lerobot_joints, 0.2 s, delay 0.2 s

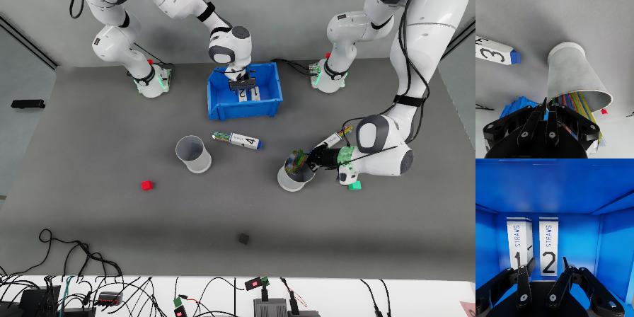R joints 64 21 15 -126 -9 146 82, 96 24 65, 1 0 -100, 10 -100 0, 66. L joints 2 23 -13 -110 -33 112 -48, 515 291 160, -34 -52 -78, 82 -57 3, 9. Camera 801 35 941, -34 -4 -94, 0 100 -4
{"right_j1.pos": 64.0, "right_j2.pos": 21.3, "right_j3.pos": 14.6, "right_j4.pos": -125.7, "right_j5.pos": -9.1, "right_j6.pos": 145.5, "right_j7.pos": 81.5, "right_grip.pos": 74, "left_j1.pos": 1.9, "left_j2.pos": 22.5, "left_j3.pos": -13.1, "left_j4.pos": -109.8, "left_j5.pos": -32.8, "left_j6.pos": 112.0, "left_j7.pos": -47.5, "left_grip.pos": 11}

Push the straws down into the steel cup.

{"right_j1.pos": 63.9, "right_j2.pos": 21.5, "right_j3.pos": 14.8, "right_j4.pos": -125.4, "right_j5.pos": -8.9, "right_j6.pos": 145.4, "right_j7.pos": 81.4, "right_grip.pos": 74, "left_j1.pos": 1.9, "left_j2.pos": 22.3, "left_j3.pos": -13.1, "left_j4.pos": -109.9, "left_j5.pos": -32.8, "left_j6.pos": 112.0, "left_j7.pos": -47.5, "left_grip.pos": 4}
